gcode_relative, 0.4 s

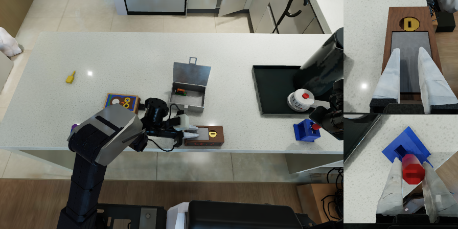R 342 -413 94, 25 -23 -94, -70 -71 -1, 19. L 310 4 56, 4 -95 -32, -100 -3 -3, 17. Camera 72 74 691, 43 2 -90, 4 -100 0

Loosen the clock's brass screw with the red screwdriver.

T1 G91 G1 X0.0 Y0.9 Z2.8 A0.0 B0.2 C-15.4 S0.0
T2 G91 G1 X1.0 Y-0.8 Z1.9 A-0.6 B-0.8 C-0.2 S16.3
